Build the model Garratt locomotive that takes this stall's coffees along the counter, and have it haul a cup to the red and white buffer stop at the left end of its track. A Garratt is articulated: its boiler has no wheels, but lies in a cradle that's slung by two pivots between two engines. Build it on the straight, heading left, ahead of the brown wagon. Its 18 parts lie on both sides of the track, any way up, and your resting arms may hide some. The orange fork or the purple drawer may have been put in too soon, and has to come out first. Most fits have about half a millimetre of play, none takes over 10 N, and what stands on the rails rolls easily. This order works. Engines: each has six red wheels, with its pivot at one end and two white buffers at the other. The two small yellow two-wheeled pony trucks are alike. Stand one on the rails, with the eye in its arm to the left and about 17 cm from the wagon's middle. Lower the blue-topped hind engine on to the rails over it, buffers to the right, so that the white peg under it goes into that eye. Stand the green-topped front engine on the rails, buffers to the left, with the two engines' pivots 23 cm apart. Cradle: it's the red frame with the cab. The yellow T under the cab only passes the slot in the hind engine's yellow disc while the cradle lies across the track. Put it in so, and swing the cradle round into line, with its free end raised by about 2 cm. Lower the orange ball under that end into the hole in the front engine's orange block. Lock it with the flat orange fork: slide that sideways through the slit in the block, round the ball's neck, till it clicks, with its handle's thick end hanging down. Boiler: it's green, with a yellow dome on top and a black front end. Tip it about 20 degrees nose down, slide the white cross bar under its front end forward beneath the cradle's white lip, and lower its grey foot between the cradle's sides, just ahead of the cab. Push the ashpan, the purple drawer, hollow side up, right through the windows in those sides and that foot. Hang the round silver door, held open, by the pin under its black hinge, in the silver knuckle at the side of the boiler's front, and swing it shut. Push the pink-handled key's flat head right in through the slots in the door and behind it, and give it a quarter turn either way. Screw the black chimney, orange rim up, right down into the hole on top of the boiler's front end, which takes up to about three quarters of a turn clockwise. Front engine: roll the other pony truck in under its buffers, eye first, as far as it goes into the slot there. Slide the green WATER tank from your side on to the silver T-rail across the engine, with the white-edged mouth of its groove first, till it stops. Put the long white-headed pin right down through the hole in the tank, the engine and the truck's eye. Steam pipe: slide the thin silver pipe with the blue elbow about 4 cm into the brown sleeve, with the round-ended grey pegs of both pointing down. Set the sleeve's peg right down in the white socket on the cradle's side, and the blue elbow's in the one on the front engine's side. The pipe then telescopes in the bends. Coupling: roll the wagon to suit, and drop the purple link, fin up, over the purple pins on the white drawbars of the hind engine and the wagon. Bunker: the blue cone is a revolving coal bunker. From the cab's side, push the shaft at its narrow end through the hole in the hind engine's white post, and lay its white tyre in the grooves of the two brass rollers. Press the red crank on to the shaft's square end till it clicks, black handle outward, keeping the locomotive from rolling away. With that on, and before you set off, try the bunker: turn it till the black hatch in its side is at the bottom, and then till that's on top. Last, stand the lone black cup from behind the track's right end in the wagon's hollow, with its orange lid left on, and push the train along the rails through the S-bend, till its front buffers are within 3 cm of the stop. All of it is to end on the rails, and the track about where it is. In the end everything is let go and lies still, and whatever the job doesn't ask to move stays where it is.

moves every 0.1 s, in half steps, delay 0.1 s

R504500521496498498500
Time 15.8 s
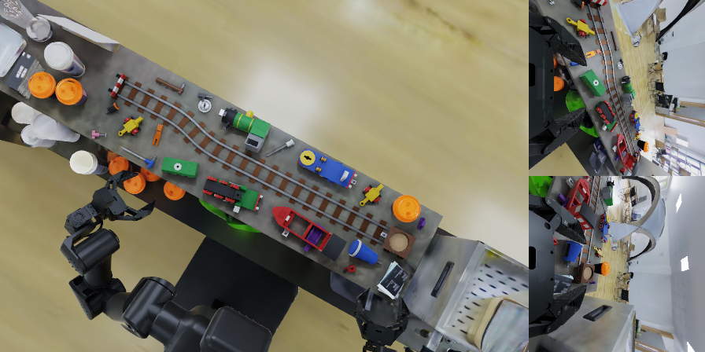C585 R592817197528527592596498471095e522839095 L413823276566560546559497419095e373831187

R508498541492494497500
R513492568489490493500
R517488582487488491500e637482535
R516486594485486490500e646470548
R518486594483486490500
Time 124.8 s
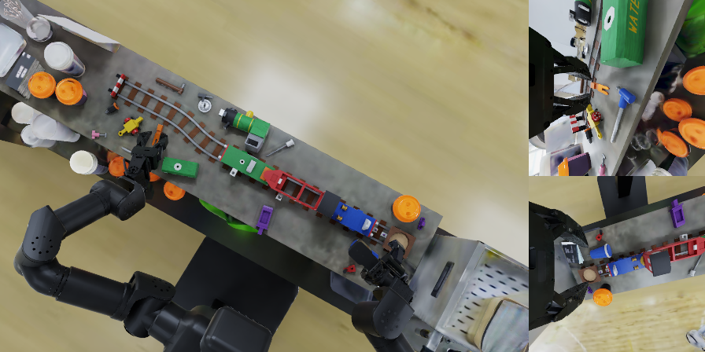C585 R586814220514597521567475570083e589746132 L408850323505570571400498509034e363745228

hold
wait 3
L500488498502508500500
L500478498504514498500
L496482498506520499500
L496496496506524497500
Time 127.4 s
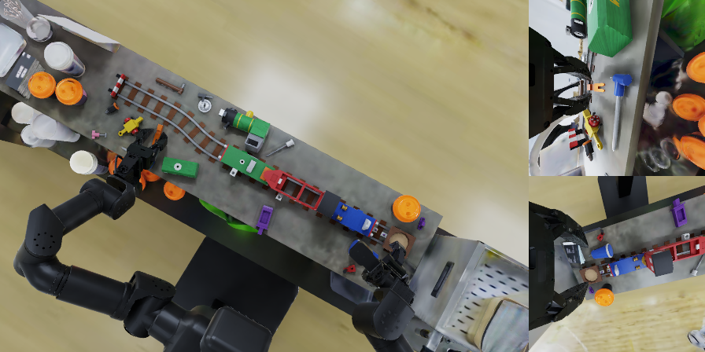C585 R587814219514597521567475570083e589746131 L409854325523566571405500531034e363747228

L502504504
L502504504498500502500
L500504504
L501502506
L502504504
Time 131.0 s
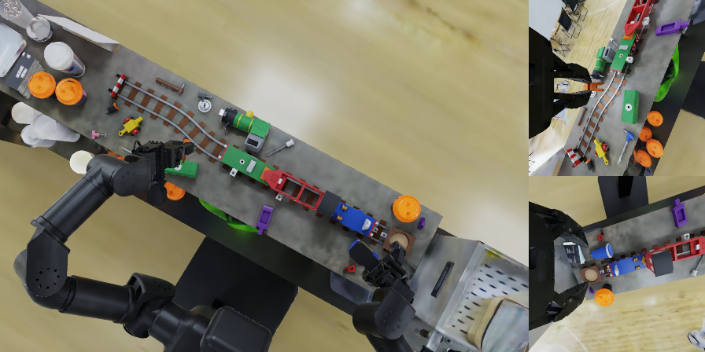C585 R587814219514597521567475570083e588744131 L443814304525591533404522515016e379723225

L604498435456492495490
L606502435456492495490e567502553
R492484503504502502500 L604506433456492495490e559514555
R481466506508502505500 L608506431456490493490
R468438513513502507500e492480485 L606506431456490493490
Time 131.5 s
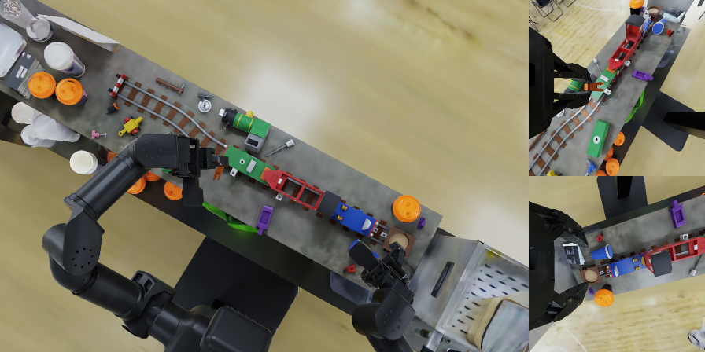C585 R585813219513597522568476569083e588744130 L471812287531595499405531495016e396721237

R458424514517504510500e490478485 L606506431454492495490e559526551
R443410524525506515491 L604506431456492495490e553536552
R422410530530506517491 L608506431457492491490
R404434534536508522476 L606506429460494494490
R390458536537508526480 L606508429464494496490
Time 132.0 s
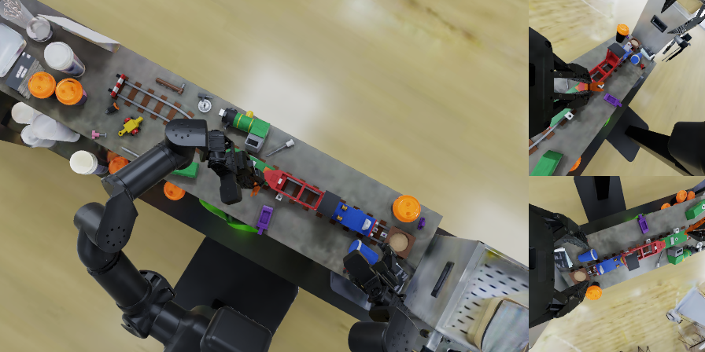C585 R567794225501590543575471559073e587742128 L501811269540584463409531472016e412728248

R384480536537508528469 L608506427468496497490e555532530
R379488537539508528478e508524479 L606506429470496497490e551536528
R378498535535508526481e508520485 L596502434474496495490
R388508530526508521490 L583502440480498496490
R420528538515504514495 L563502456486498497490
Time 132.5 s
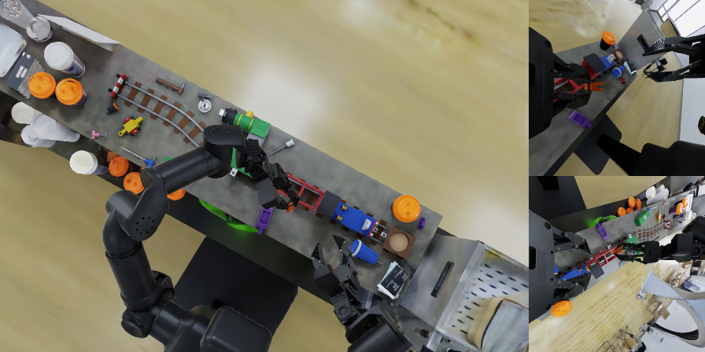C585 R537790235487571569585472544040e589747129 L525812253546571447412527460016e425734254

R445546544507500507500 L548502465490500499490
R467548541 L526502481
R477542530 L509500491
R488522517 Le494506503
R495508506
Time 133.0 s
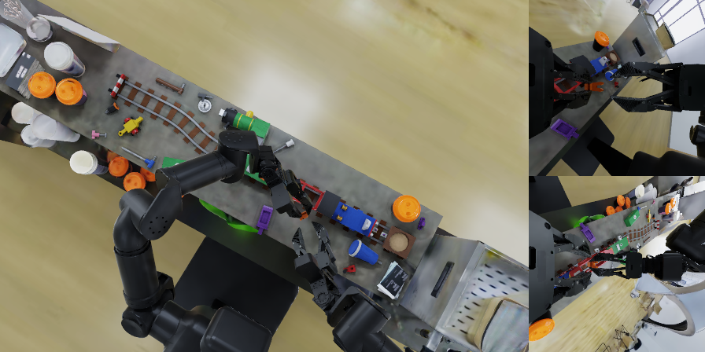C585 R529798243485568572586473543039e589749136 L531812249546569444413525459016e430735254

L502498496
L500500496
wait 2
R499510510506500505500
R498518518509500509500
R499526512507498509500
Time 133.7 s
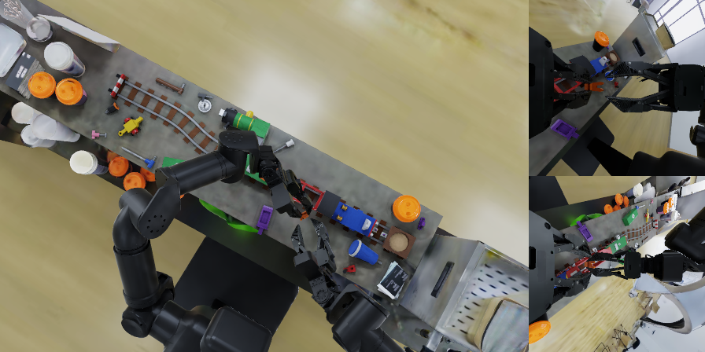C585 R528799246483565574587474542039e590750137 L531812249546568444413525459016e429736255

R501518506
R500514504
R497510508
R497512510
R499512510
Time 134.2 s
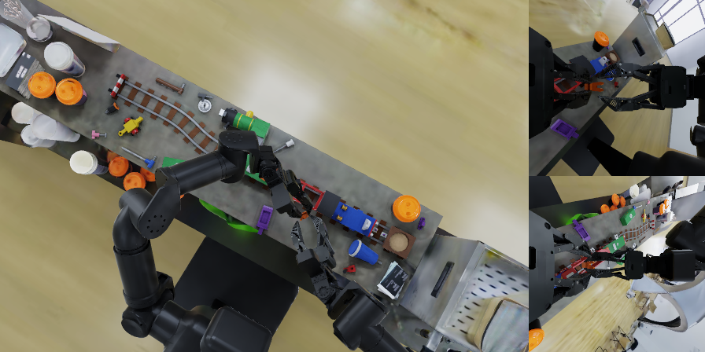C585 R528802248481563575587475542039e591754137 L531812249546568444413525459016e429736255

R499510510
R499510508
R499508506
R500504502500500500461
R500502502500500500461
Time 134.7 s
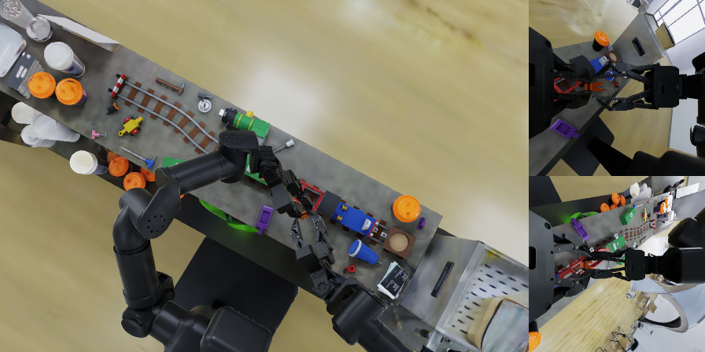C585 R528804250481563575587475543035e591754139 L531812249546568444413525459016e429736255

R500500500500500500470
R500500500500500500481
R500500500500500500481
R500500500500500500481
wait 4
L502500500500500500519
L502500500500500500519
L500500500500500500517
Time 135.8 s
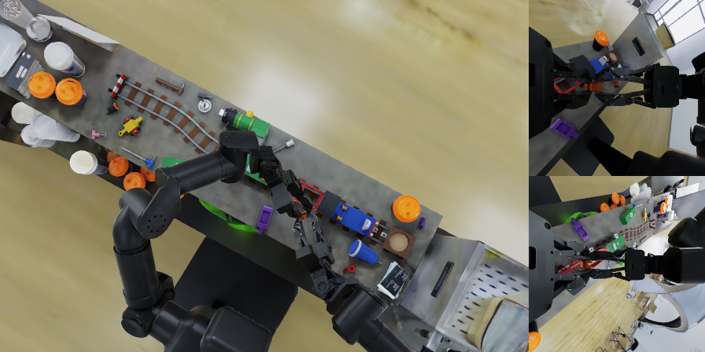C585 R528804250481563575587475542020e591755139 L531812249546568444412525459022e429736255

L500500502500500500508
hold
hold
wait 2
L493490509
L486482517
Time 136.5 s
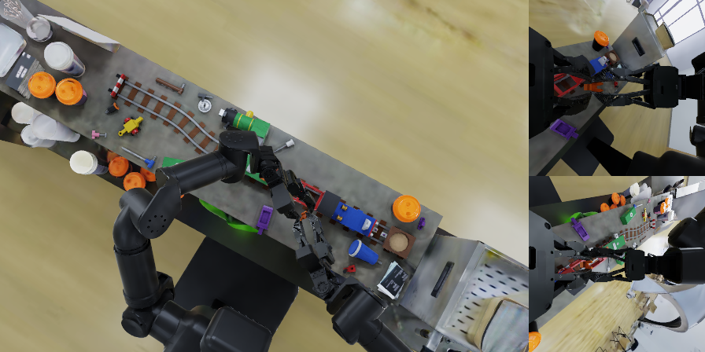C585 R528804250481563575587475542020e591755139 L531812249546568443412525459034e429736255

L478464532
L471454541
L476458538
L481468528
L490484515
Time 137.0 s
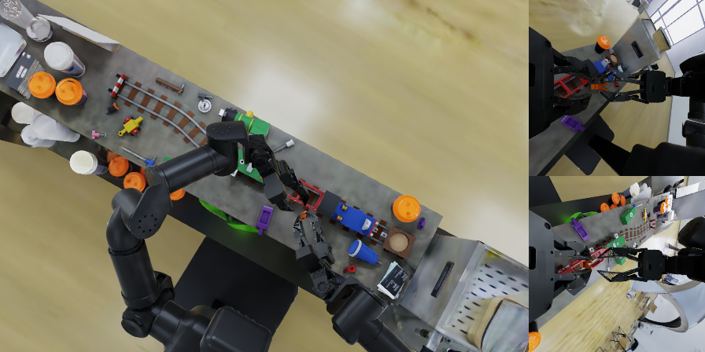C585 R528804250481563575587475542020e591754139 L526804255546568443412525459034e425735255

L497492508
hold
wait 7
R500492500499494494490
R500484500497488488490
R504474504496480477490
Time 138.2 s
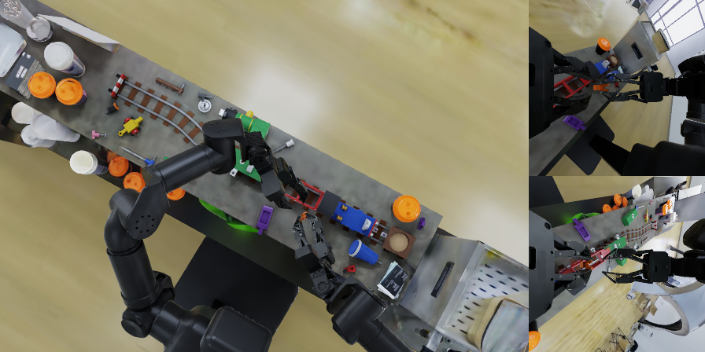C585 R528804249481565574585474545020e590753140 L525802256546568443412525459034e424735255

R506472505493472471490
R507476509494466463490
R511482509494464459490
R509492507490462459490
R511494507490462459490
